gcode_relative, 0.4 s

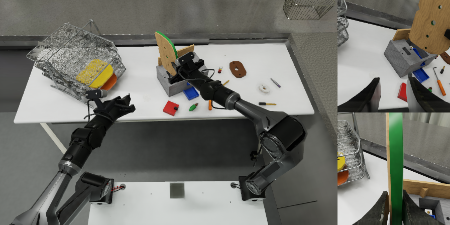R 427 -2 270, 81 51 -29, 55 -83 6, 12. L 268 192 266, 86 -33 -39, -17 -90 40, 32. Camera -141 47 895, 49 -2 -87, -3 -100 1

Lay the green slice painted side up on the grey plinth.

T1 G91 G1 X2.7 Y-18.7 Z-5.4 A-13.3 B-8.9 C2.3 S0.0
T2 G91 G1 X-11.0 Y7.9 Z6.9 A15.6 B-0.7 C-5.4 S33.6
